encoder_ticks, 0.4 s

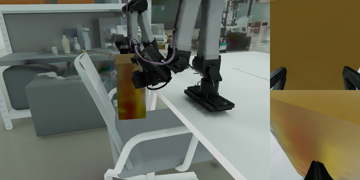R joints 174 91 11 41 57 33, -240 -165 68, -34 87 -35, 93 37 3, 0. L joints -147 115 23 72 -48 -13, -234 30 72, -13 -97 -22, -99 14 -2, 72. Camera -401 -880 302, 21 91 -36, 97 -23 -3
4031,3082,2174,2509,2695,2420,0,376,3351,2308,2872,1507,1895,72

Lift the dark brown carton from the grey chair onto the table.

4021,3056,2175,2604,2794,2368,0,393,3265,2303,2907,1498,1923,72
